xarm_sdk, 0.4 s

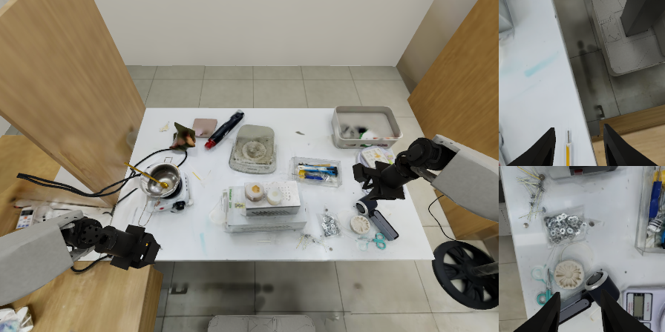R 477 -292 204, 2 26 -97, 100 -9 0, 34. L 319 320 151, -2 -45 -89, -96 25 -10, 40. Base. Head 0 58. Camera 160 59 856, 53 0 -85, -1 -100 0
right.set_servo_cartesian([477.4, -292.1, 203.7, -179.9, -14.9, 84.5])
right.set_gripper_position(322)
left.set_servo_cartesian([319.2, 320.5, 151.5, -173.3, -26.2, -107.7])
left.set_gripper_position(377)
base.move(0.0, 0.0, 0.0)
head.move(0.0, 57.8)

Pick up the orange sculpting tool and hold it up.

right.set_servo_cartesian([477.4, -292.2, 203.6, -179.9, -14.9, 84.5])
right.set_gripper_position(335)
left.set_servo_cartesian([326.0, 364.0, 139.9, -172.4, -26.6, -108.5])
left.set_gripper_position(323)
